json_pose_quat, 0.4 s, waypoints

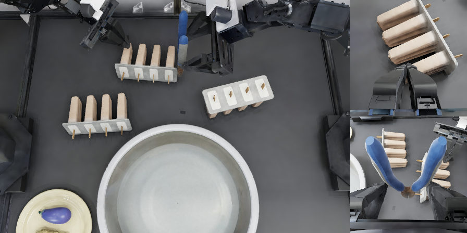R 172 -13 229, 0 81 -59, 100 -1 -2, 58. L 294 140 54, -34 -74 -58, -91 42 1, 0. Camera -149 3 795, 30 1 -95, 0 -100 -1
{"right": {"position": [0.172, -0.013, 0.229], "rotation": [0.326, -0.638, -0.622, -0.316], "gripper": 0.058}, "left": {"position": [0.294, 0.140, 0.054], "rotation": [0.385, 0.483, -0.748, 0.244], "gripper": 0.000}}

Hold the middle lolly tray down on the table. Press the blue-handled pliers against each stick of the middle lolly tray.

{"right": {"position": [0.138, -0.034, 0.284], "rotation": [0.335, -0.623, -0.620, -0.340], "gripper": 0.018}, "left": {"position": [0.293, 0.141, 0.051], "rotation": [0.382, 0.481, -0.752, 0.238]}}
